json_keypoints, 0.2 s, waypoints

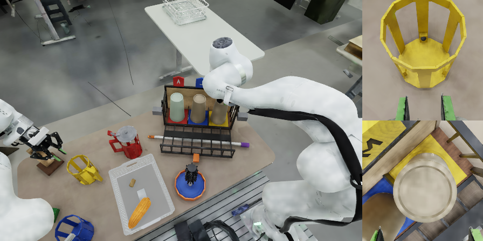R 534 -420 219, 7 -19 -98, -95 -31 -1, 72. L 619 341 141, -48 -40 -78, -65 76 1, 31. Camera 21 49 943, 53 -27 -80, -45 -89 0
{"right": {"points": [525.9, -397.2, 336.6, 577.7, -406.0, 219.4, 490.8, -434.8, 218.9]}, "left": {"points": [675.8, 388.7, 234.6, 602.1, 360.4, 140.7, 635.3, 321.2, 140.4]}}

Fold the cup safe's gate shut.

{"right": {"points": [501.5, -372.3, 341.0, 544.0, -377.9, 223.9, 482.1, -406.6, 222.6]}, "left": {"points": [675.8, 388.7, 234.6, 602.2, 360.2, 140.7, 635.2, 321.4, 140.5]}}
